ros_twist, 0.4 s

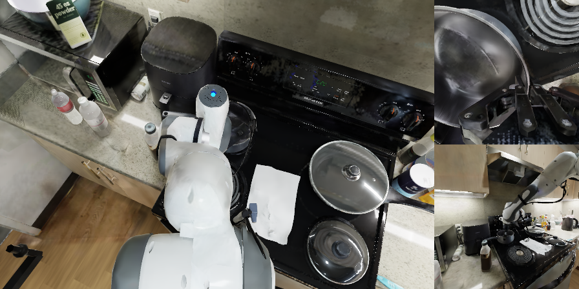R 616 152 99, 19 10 -98, -79 60 -9, 7. Camera 151 3 979, 45 12 -89, 25 -97 0

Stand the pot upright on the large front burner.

twist: {linear: {x: 0.001, y: 0.000, z: -0.003}, angular: {x: 0.01, y: 0.00, z: 0.00}}
gripper: {position: 0.000}
